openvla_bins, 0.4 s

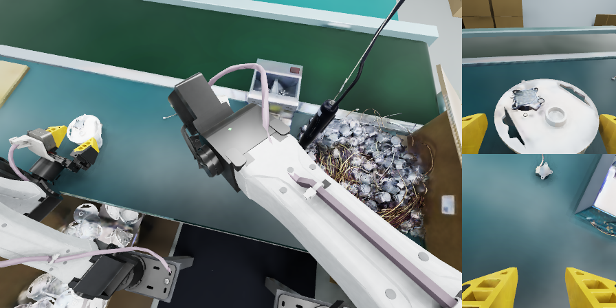R -25 -11 479, -9 -2 100, 98 -20 9, 40. L -427 -50 613, 38 -81 45, 93 34 -17, 94. Camera 596, -1 -41 -91

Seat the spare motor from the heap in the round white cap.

128 128 128 128 128 128 108 119 139 104 110 131 123 255
